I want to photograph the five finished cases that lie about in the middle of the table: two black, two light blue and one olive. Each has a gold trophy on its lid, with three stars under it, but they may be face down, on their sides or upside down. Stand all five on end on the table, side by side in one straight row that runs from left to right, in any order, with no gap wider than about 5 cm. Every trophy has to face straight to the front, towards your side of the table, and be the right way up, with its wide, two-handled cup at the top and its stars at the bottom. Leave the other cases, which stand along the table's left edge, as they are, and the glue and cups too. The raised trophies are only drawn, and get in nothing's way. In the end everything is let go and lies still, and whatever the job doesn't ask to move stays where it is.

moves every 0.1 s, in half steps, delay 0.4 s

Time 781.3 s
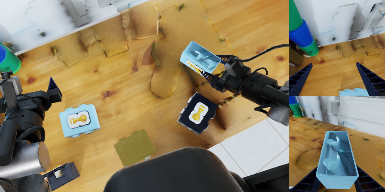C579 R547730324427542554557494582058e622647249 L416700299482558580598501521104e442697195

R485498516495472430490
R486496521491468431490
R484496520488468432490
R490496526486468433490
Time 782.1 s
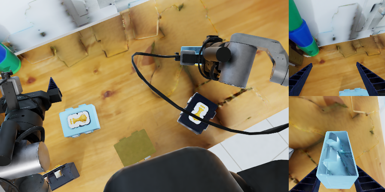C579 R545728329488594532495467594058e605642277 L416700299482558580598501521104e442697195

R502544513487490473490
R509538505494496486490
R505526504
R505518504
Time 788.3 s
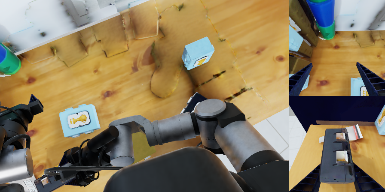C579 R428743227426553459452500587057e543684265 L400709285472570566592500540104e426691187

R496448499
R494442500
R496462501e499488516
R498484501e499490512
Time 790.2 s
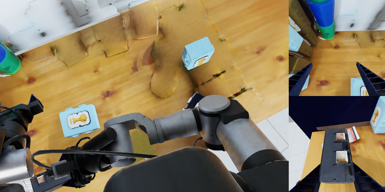C579 R430734228427556460463516591057e545682268 L400709285472570566592500540104e426691187

R563462562461544470490
R563466564461546470490
R560470567460548472490
R557476569458548471490
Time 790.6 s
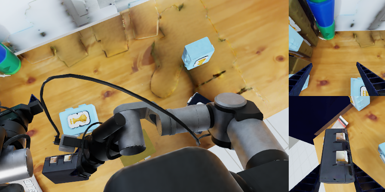C579 R441727238430562465503551586057e553683270 L400709285472570566592500540104e426691187

R557480571459548469490
R554486574459550469490
R551492575458552471490e523496500
R551498577461552470490e519498499
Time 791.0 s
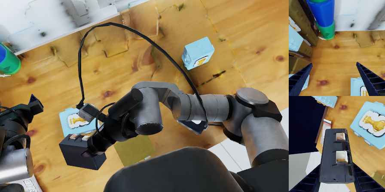C579 R453721250433567469538568563057e562681272 L400709285472570566592500540104e426691187

R549500577461552470490
R548506578461554470490
R545510582463556470490
R545514582464556473490
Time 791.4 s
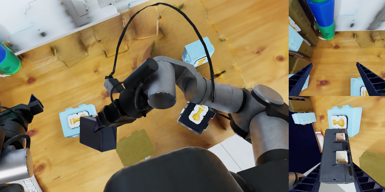C579 R465718267438573471573567513057e569679274 L400709285472570566592500540104e426691187

R543518581464558473490
R544526579467558472490
R544528579468558474490
R542536579470556475490
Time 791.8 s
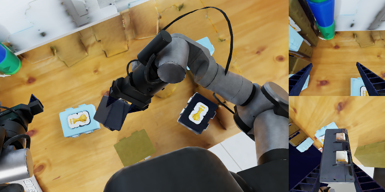C579 R475719283443578473581546464057e571676276 L400709285472570566592500540104e426691187

R540544576472554475490e484498506
R528550554480540484490e482506499
R517552534486526490490
R508542515493514494490
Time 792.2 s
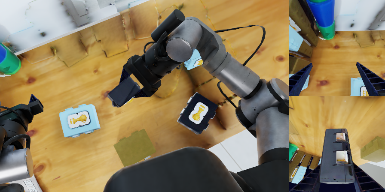C579 R484725299448582476562517423057e572674278 L400709285472570566592500540104e426691187

R503528503
R501520496
R501514496
R501508498
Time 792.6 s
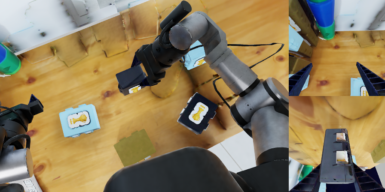C579 R489735310452585479541501409057e569674279 L400709285472570566592500540104e426691187

R501506498
R501506496500500500509
R503506497
R503506497498500499529
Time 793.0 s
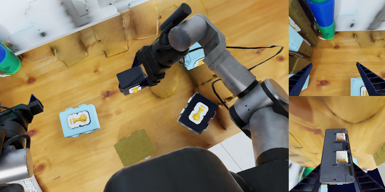C579 R489738310451585479540500408057e568675278 L400709285472570566592500540104e426691187

R503504497498500499529
R501500498500498500517
hold
hold
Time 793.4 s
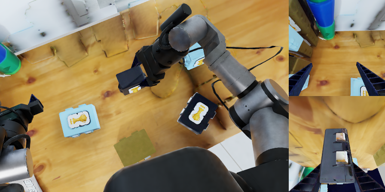C579 R489738310451585480540501408057e569675278 L400709285472570566592500540104e426691187

hold
R506478502
R511456505
R515436513
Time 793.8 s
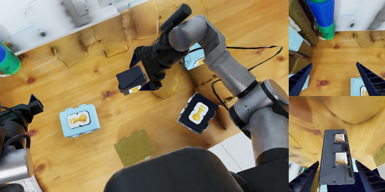C579 R489738310451585479540500408085e569675278 L400709285472570566592500540104e426691187

R518426511
R492430498503504490500
R466440482502508480500
R430464453507512477518
R410488436509516476518
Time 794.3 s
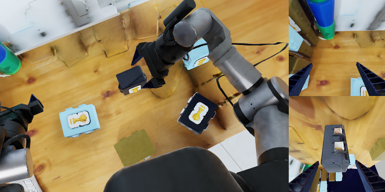C579 R492729311452585478540499408085e570673280 L400709285472570566592500540104e426691187

R403506418511516491510
R409516419516522503500
R417534412507516519500
R417542412501506534500
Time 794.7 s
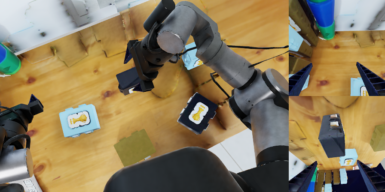C579 R483720305463592485530496405097e566670282 L400709285472570566592500540104e426691187

R438558432489494538500
R450562444481482544500
R465562475484486533500
R473554486487490523500
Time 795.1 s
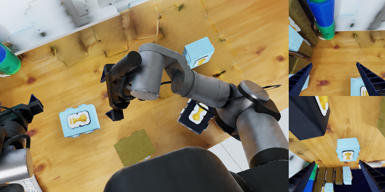C579 R463724289456590497517505402102e559678275 L400709285472570566592500540104e426691187

R484528497493496510500
R499514504
hold
hold
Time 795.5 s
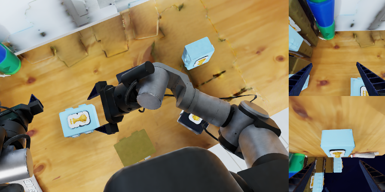C579 R452735278434573482528501404102e562686265 L400709285472570566592500540104e426691187

hold
R484518497
R467536492
R453552484
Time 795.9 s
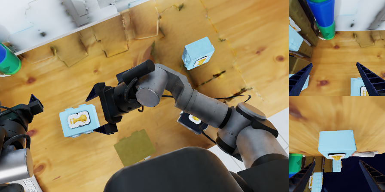C579 R451738278433571480528500404102e560687264 L400709285472570566592500540104e426691187

R447560482
R458548486e457492506
R473536492e473488513
R490520499502500499465
R499508498502500501465
